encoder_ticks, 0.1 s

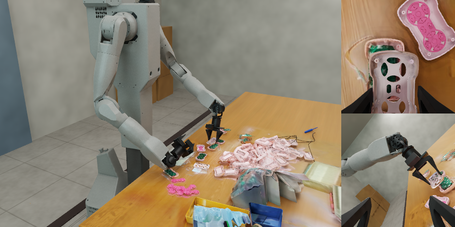R joints 6 -18 15 60 -44 -5 85, 390 -119 144, 25 93 26, 70 1 -71, 70. L joints 19 31 -49 -72 -29 6 62, 482 142 47, -6 -31 -95, -97 25 -2, 52. Torso joints -82. Base. Camera 833 -1637 885, -32 88 -34, 94 34 0
2112,1840,2215,2734,1546,1986,3020,70,2268,2402,1487,1227,1712,2119,2751,52,-82,0,0,2048

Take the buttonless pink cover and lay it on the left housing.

2112,1840,2215,2734,1546,1986,3019,72,2268,2401,1486,1227,1712,2117,2751,46,-82,0,0,2048
